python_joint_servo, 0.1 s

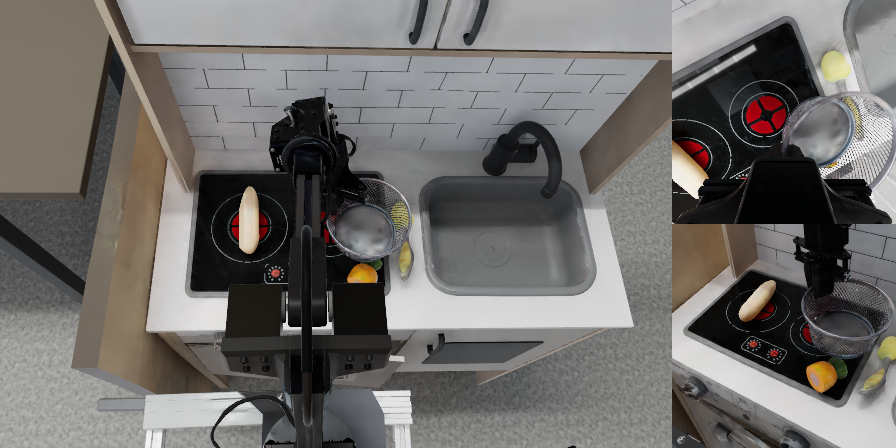R joints -2 8 16 -10 72 29, 296 -39 159, -14 -17 -97, -46 -86 22, 4. Camera -2 0 774, 40 -6 -92, -5 -100 4
arm.servo_j([-0.030, 0.138, 0.271, -0.169, 1.265, 0.511])
arm.gripper.move(0.004)

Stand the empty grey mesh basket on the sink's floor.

arm.servo_j([-0.235, 0.152, 0.235, -0.178, 1.249, 0.390])
arm.gripper.move(0.000)
